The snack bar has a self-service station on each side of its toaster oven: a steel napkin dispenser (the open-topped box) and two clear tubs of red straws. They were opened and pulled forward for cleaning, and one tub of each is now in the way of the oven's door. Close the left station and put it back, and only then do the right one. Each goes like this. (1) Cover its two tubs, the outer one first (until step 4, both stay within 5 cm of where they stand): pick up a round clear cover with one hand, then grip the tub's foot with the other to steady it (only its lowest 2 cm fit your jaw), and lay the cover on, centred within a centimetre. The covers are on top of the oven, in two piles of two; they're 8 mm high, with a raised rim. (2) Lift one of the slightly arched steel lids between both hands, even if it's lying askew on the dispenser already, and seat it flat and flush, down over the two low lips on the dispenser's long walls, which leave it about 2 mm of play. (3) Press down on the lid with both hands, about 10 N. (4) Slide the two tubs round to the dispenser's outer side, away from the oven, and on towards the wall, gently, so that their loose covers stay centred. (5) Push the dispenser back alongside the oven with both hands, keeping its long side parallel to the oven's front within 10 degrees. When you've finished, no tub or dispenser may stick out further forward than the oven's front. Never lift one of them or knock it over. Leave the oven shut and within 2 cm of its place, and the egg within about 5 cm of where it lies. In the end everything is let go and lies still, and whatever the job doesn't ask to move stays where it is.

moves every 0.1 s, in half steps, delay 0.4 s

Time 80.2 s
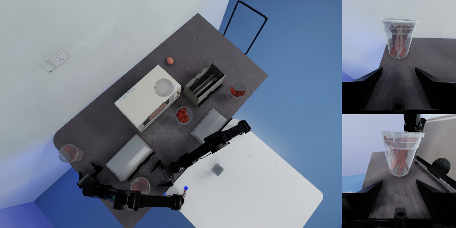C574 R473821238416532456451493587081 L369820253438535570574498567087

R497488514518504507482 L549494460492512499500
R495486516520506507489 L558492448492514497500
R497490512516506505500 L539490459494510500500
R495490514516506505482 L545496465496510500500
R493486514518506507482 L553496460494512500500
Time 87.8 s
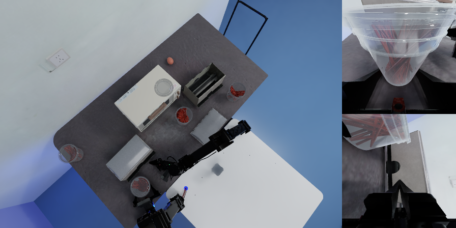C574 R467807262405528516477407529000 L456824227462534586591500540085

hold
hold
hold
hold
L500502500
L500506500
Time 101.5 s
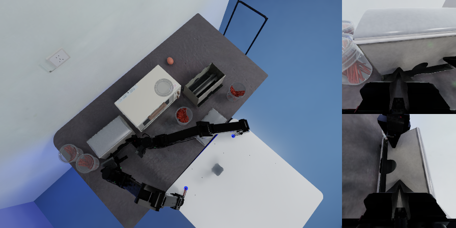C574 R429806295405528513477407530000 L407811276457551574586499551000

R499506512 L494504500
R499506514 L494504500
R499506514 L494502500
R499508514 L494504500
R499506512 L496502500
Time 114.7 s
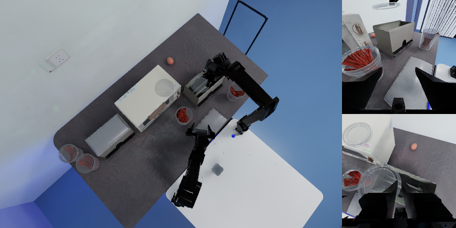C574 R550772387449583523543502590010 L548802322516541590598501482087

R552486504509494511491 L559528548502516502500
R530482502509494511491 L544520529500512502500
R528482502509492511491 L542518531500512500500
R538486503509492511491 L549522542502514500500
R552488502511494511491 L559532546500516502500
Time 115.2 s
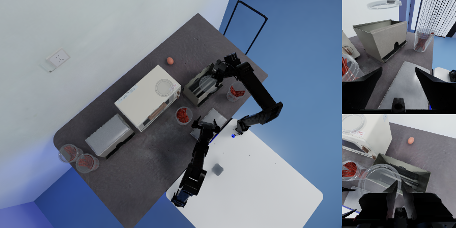C574 R564775388449583522543502590010 L559805333525540588596501473087

R528482502511494511491 L540524527500512502500
R526484502511494511491 L542522525500512502500
R538490503511494511491 L549526538500512500500
R552492504511496509491 L559534540500514502500
R554494502513494509491 L563536537498514502500
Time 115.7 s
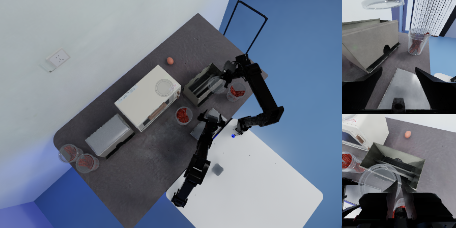C574 R575778388448583522543503590010 L568808342532538587594501465087

R556496502513494511491 L566534535500514502500
R548496504513494509491 L558532530500512502500
R546498505513494509491 L559532522498510502500
R548502508513494509491 L557528516498508502500
R543502509513496509491 L555526510498508502500
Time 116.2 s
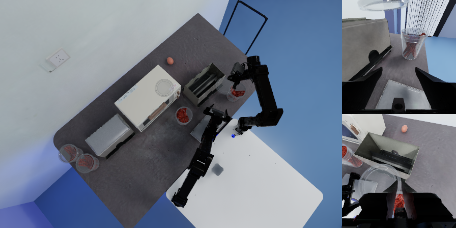C574 R590782387447581523545504589010 L582811353540536584590501457087

R521490510514494507491 L536524505
R513486509516494507491 L516526503
R515488509514496507491 L508524507
R517490511514498507491 L506524504
R513490511514498505491 L506524504
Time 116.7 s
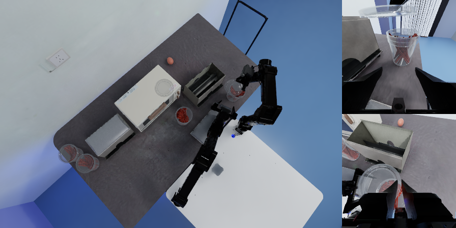C574 R603788387445580523545505589010 L594814358545535582588501452087

R509486511514498505491 L504524502
R505484512514498505491 L504524502
R505484512514498505491 L504522502
R505484512514496505491 L504522502
R505484512514498505491 L504522502
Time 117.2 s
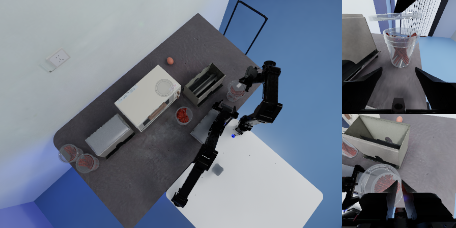C574 R607790387444580524545505589010 L595815359545535582588501452087

R501482512512498505491 L502524500
R497478512514498505491 L502522498
R493478512514498505491 L502520498
R493476512514498505491 L502520498
R493478514514498505491 L500520498
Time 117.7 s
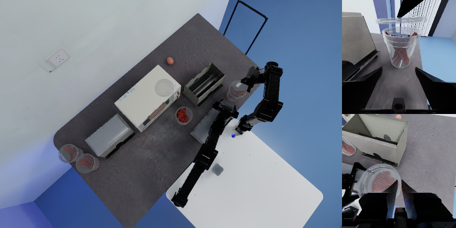C574 R611792387444579524545505589010 L596815360545535582588501452087

R493478514512498505491 L500516498
R495482510510498503491 L500506498
R498488506506498500491
R498494504
R500496504
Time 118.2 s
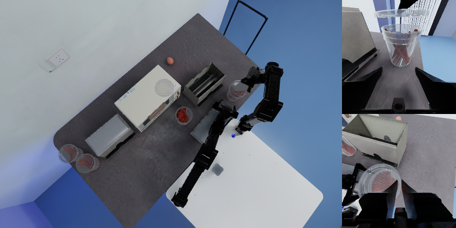C574 R610790388442578526545504589010 L596817360545536582588501452087

hold
hold
hold
hold
R502504498 L511504515
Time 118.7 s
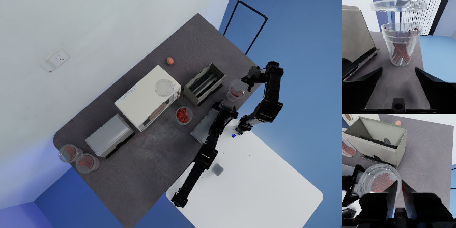C574 R610789389442577528544501590010 L596818360545536582587501452087

R502506498 L522508528
R502510496 L528514532
R504510496 L528518530
R504508498 L517514517
R502508498 L511514513
R504510496 L511510519
R502508496 L507508513
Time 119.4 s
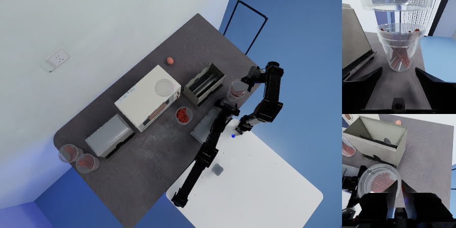C574 R610790389442577528544501590010 L601819366546535582587501451087

R502506498 L507514511
R502506498 L509510515
R502508496 L507510513
R502506496 L504510506
R500504498 L504508506
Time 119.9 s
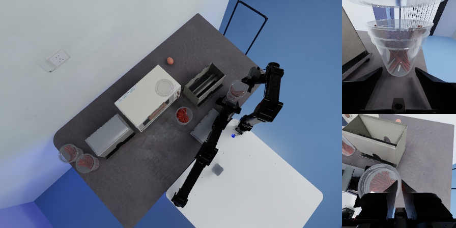C574 R611791388442577528544501590010 L603821370546536582587501451087

L505508510
L505510512
L505512510
L502510506496500500491
L500508502496500500491
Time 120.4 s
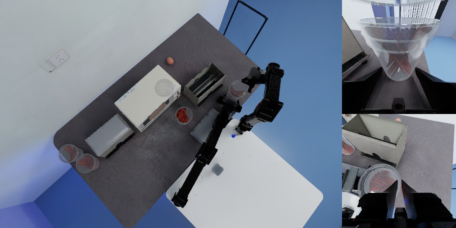C574 R612792388442577528544501590010 L605822373546535582587501451087

L498506500498498500493
L498506500498498500493
L498504500498500500493
L498506498
L498506498
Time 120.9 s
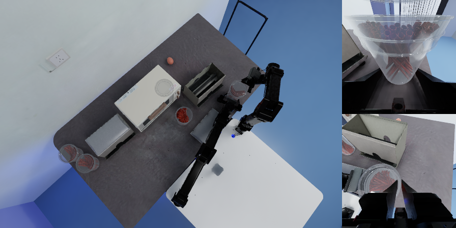C574 R611792388442577528544501590010 L606823374546536582587501451085

L498506500
L498504500
L498504500
L498504500
L498504500
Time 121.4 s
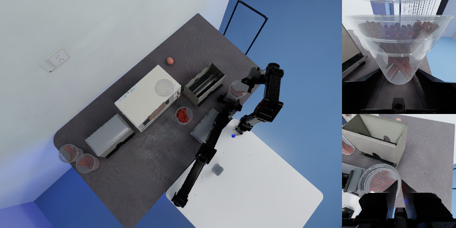C574 R611792388442577527544501590010 L606823374546536582587501451085

L498504500
hold
L498504500
hold
hold
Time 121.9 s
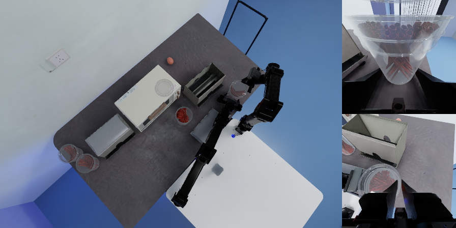C574 R611792388442577527544501590010 L606823374546536582587501451085

hold
R500508498
R502514498
R502514498
R502514500
R502514498
R502514498
R502510500
R502504500
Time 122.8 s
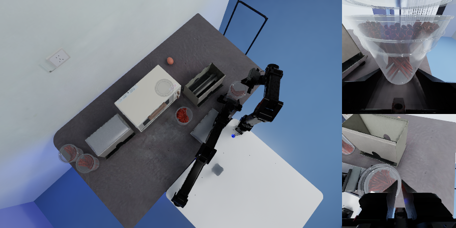C574 R611794388442577527544502590010 L606823374546536582587501451085

R504504498
R504504498500500498514
R504504498500500498513
R504504498500500498510
R502504498
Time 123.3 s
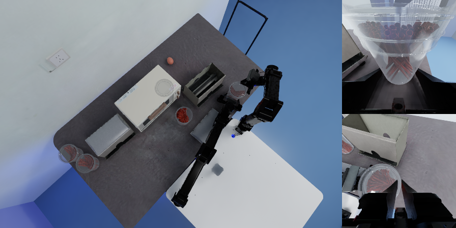C574 R611796387441576528544501590010 L606823374546536582587501451085

R502504498
R502502498
hold
R502502498
R502502500
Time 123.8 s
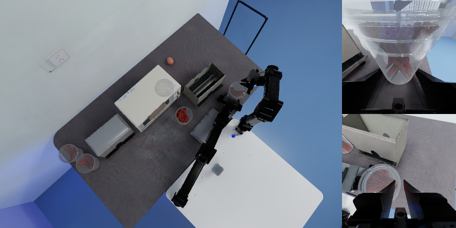C574 R611796388441576529544500590021 L606823374546536582587501451085

R502502500
hold
R502490500 L500500498500500500514
R502478500
R500456500 L493494487
R494436502 L488474479
R474436504 L479464460
R456446503500498504500 L476452450506500496500
R437454505 L474440446508500497500
R431458507498500502500 L476428448512500495500
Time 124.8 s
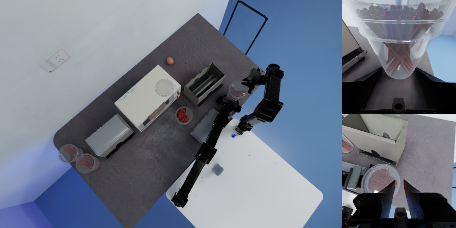C574 R613792387444578528544500590021 L604826372545539580587501451087

R451472506 L490432471515500493500
R453476509500502502500 L477438484515502493500
R445476508 L453448482510504497500
R441472510502498504500 L449448486510504497500
R439472510 L449444480512502497500
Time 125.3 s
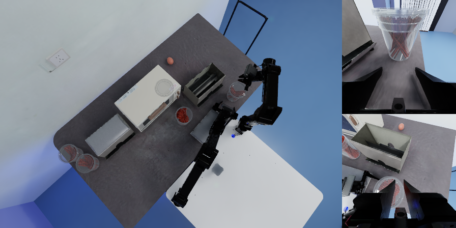C574 R601782388444579525541500591021 L596820358544541580587501451087

R429474509502498502500 L454450465510502497500
R437476507 L468456468510504497500
R437474509 L466456467512502495500
R433474507502500504500 L461460457510500495500
R435474507 L467460461510502495500
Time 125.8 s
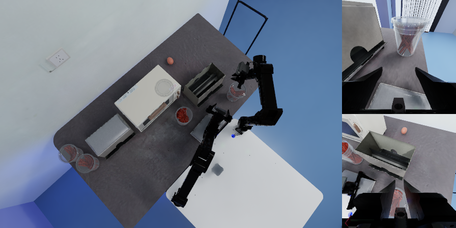C574 R588778388445580523540501592021 L583817350544543579587500451087

R435478507500500504505 L469458462510502495500
R431480507500500502505 L463462455510500495500
R431478505 L465462455510500495500
R434478503 L463464457512500495500
R432478503 L459466455512500495500
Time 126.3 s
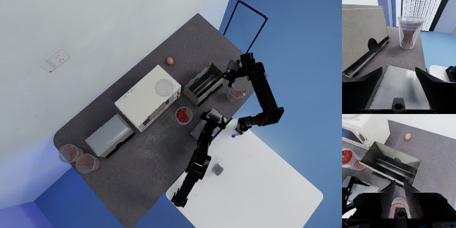C574 R576775389446581522538500592022 L573816340544543579588499452087

R430480503502500506500 L457466453512500495500
R430480503 L455464459512500495500
R430480503 L451466462514502495500
R430480501 L449470462514502495500
R452482502 L469470480512502495500
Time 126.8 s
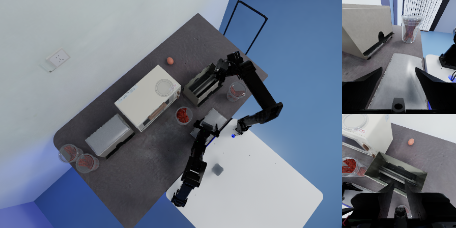C574 R561773389447582522537500593026 L562816327543543579588498453087

R452482500 L469468482514502497500
R440480500502498506500 L456470475514504497500
R428482499502498506500 L438474471514502497500
R452486498500500506500 L465470485514504497500
R452484498500502506500 L465472491514504499500
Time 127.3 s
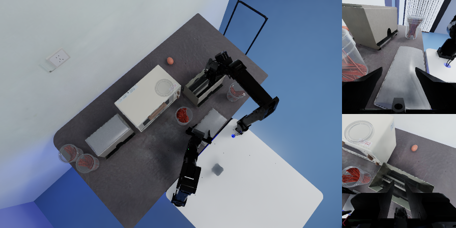C574 R547771389447582522538499593026 L550815316543542580589496454087

R438482495502500506500 L451474488514504499500
R430482495501500508500 L437478485514502499500
R426486493499500508500 L438480495516506499500
R424486494499502508500 L437482505516508499500
R428482493501500508500 L443484508516508501500
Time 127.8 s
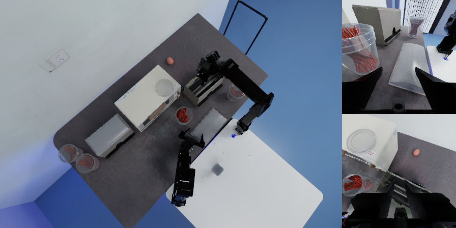C574 R535769388447582522537499593026 L536816310543541581589495455087

R428486493501502508500 L447490514516508503500
R422486492501502508500 L444494524516508503500
R432488491499502508500 L452492523514508505500
R432490491499502508500 L464494523514508505500
R432492491499502508500 L472498524512508505500
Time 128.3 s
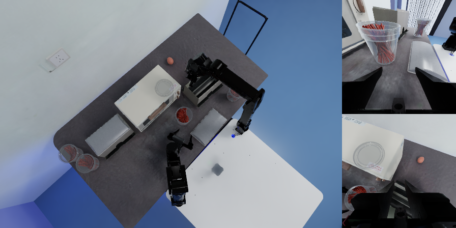C574 R519769386446581522537499593026 L520818310545537581588494454087

R435494489500500506500 L474498524512506503500
R458494493 L487488517512506503500
R468494496 L501486512510506505500
R466494495500502506500 L507484513510504505500
R463496491499500508500 L509488511510504503500
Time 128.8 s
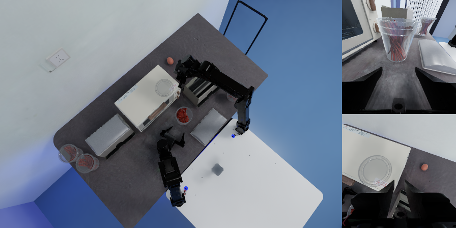C574 R504769384444580523537499593026 L509822315547535581587496452087

R467496492500500506500 L507486511510502503500
R472494498499500508500 L505482512510502505500
R474494498500500506500 L505482512510502505500
R474494496500500506500 L505484510508500503500
R474496494 L505486508508500503500
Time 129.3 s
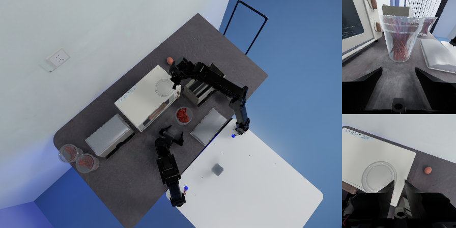C574 R498769383444579523538499593026 L509823317548534581587496450087

R476496494 L505484510508500503500
R482494497 L503482508508502503500
R488494497 L501482508510502505500
R492494497 L502482506508502503500
R492494497 L502482504508502503500
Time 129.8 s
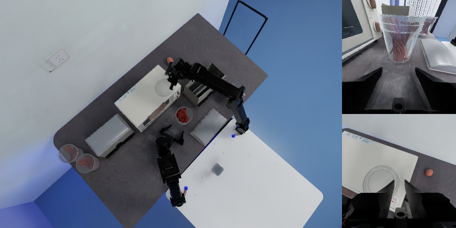C574 R494769383443579524538499593026 L510823318548534581587496450087

R490494497 L502482504508502503500
R492494497 L502484504508502503500
R494496500 L504488504506502502500
R496498500 L502494502
L502496500
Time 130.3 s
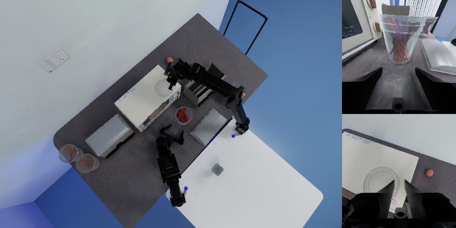C574 R493769383443579524538499592026 L510823319548534581587497450087

hold
hold
hold
hold
R500512500
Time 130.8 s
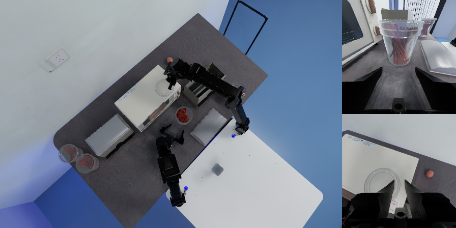C574 R493769383442578524538500592026 L510821319548532582586499450087

R500522498
R500524498
R498516500
R500512500
R500514500
R500514500
R502514500
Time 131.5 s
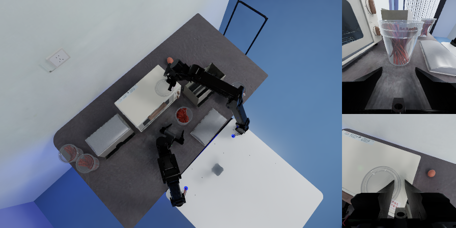C574 R493773382442578524538500592026 L510821319548532582586499450087

R502510500
R502508498500500500474
R504508498500500498474
R506508500500500496487
R506508500500500496490
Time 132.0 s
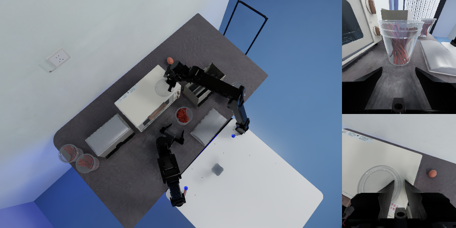C574 R492775383441577524538500592026 L510821319548532582586499450087

R506508500500500496490
R506508500500500496490
R506508500
R506508500
R504508500
R504508500
R504506500
R504506500
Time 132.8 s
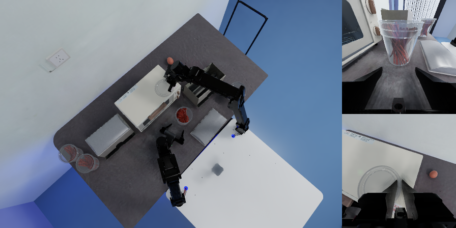C574 R492775382440577524537501593011 L510821319548532582586499450087

R502506500
R502504502
R502504502
R502504502
R502504502
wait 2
R502474500
R502446500
R517442485
R526442468501500510490
R534448452501498516490
R536452447503498518490
R515460465503498518490
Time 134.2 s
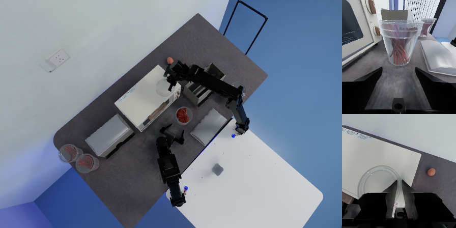C574 R495773382446581524539499592011 L510821319548532582586499450087

R513466465501498516490
R523476458501498516490
R521472459501498516490
R517472461501498518490
R523484456501500516490
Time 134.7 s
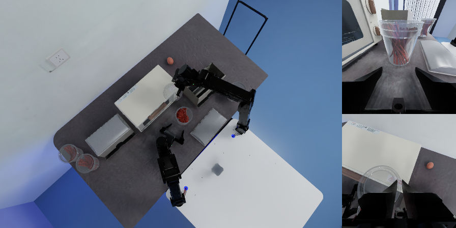C574 R506770372446581524538498592011 L510821319548532582586499450087

R519484459501500516490
R513488461501500516490
R515502459501500516490
R509498463501500516490
R501504466501502518490
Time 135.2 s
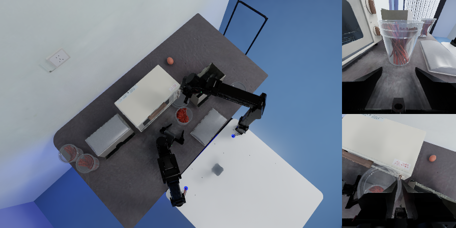C574 R517773362446581524538498593011 L510821319548532582586499450087

R496510468501502518490
R495514466499502516490
R488502475499502518490
R483494481499502518490
R483490483499502516490
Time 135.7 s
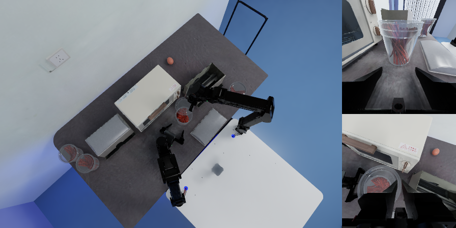C574 R524783353447581525539496592011 L510821319548532582586499450087

R483488485499502516490
R483484487499500516490
R481482491499500518490
R481480491499500518490
R481480489499500516490
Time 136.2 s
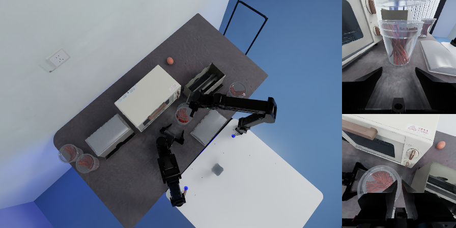C574 R525790349448581527541496591011 L510821319548532582586499450087

R481480489497500516490
R481478491497500516490
R478474494499500516490
R478470494499500518490
R478468496499500518490
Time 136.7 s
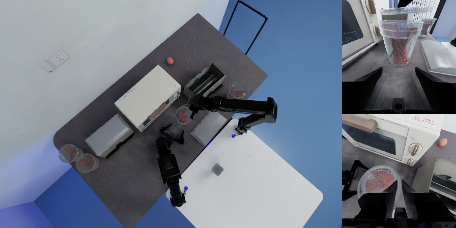C574 R526792348448581527541496591011 L510821319548532582586499450087

R478468494497498516490
R478468496497498516490
R482476495497498512490
R490484497499500508490
R494492498
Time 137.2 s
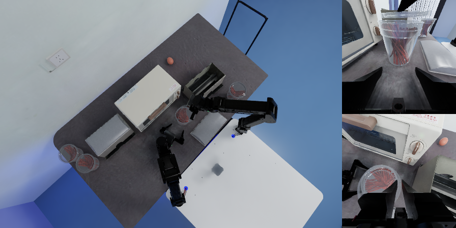C574 R526793347447580528542497591011 L510821319548532582586499450087

R496496500
hold
hold
hold
R500502500 L509502515
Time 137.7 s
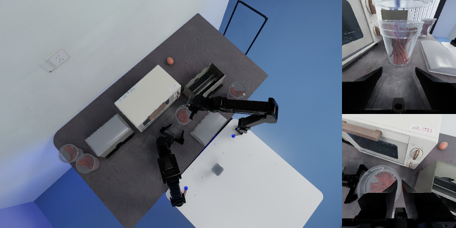C574 R524790347442577527542500591011 L510821319548532582586499450087

R498504500 L518506527
R498506500 L524510534
R500510500 L522512534
R502508500 L510508521
R502510500 L509510519
R502510500 L508508521
R502510498 L510508521
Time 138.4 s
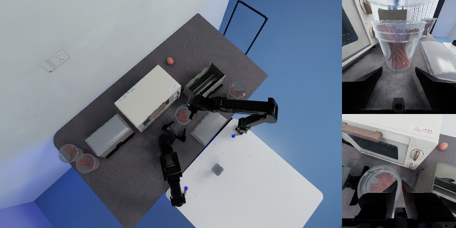C574 R523790347442577527542500591011 L514821324549532581586501448087

R502508498 L507508511
R502508500 L503510510
R502508500 L505510510
R502508498 L507510513
R502506498 L507508513
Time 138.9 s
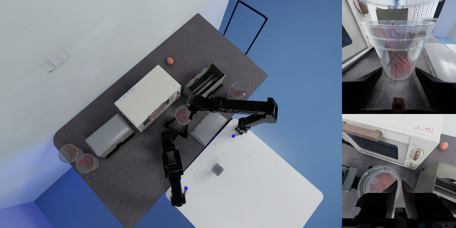C574 R523791347442577527542500591011 L517822329548531582586501449087

R500504500 L505508512
L503510508
L502510504496498498491
L500508502496498500490
L498508500496498500492
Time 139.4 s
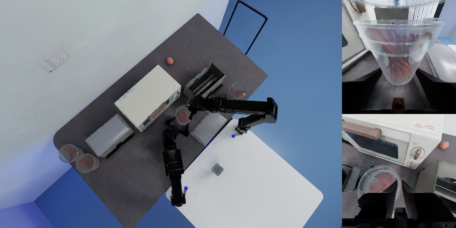C574 R523792347442577527542500591011 L519822332548531582586501449087

L498508500498498500492
L498508498498498500492
L498508498
L498508500
L500508500
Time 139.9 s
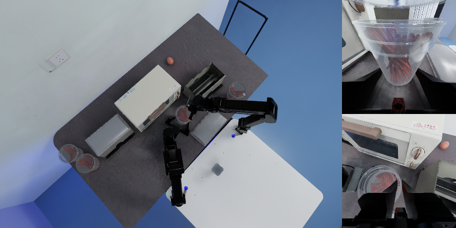C574 R523792347442577527542500591011 L519822333548531582586501449086

L500506498
L500506496
L500506498
L500506498
L500506498
